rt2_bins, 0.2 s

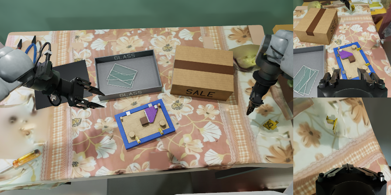R 405 -390 73, -38 5 -92, -84 41 37, 0. L 420 168 219, 0 -67 -74, -100 0 0, 44. Camera 117 26 916, 41 -1 -91, -4 -100 0

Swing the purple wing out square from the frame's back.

0 124 82 131 107 138 103 255 128 128 128 128 128 128 128
